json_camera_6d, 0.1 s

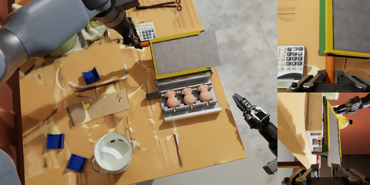R 319 16 863, -60 -74 32, -7 -35 -93, 20. L 5 -160 896, 40 28 87, 16 92 -36, 17. Camera 868, -7 -35 -93
{"right": {"position": [0.319, 0.016, 0.863], "rotation": [-0.800, 0.580, -0.156, -0.071, -0.349, -0.934], "gripper": 0.020}, "left": {"position": [0.005, -0.160, 0.896], "rotation": [0.904, -0.284, -0.320, 0.159, 0.918, -0.364], "gripper": 0.017}}

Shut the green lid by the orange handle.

{"right": {"position": [0.319, 0.016, 0.863], "rotation": [-0.799, 0.580, -0.157, -0.070, -0.350, -0.934], "gripper": 0.021}, "left": {"position": [0.006, -0.156, 0.857], "rotation": [0.902, -0.281, -0.327, 0.156, 0.920, -0.359], "gripper": 0.000}}
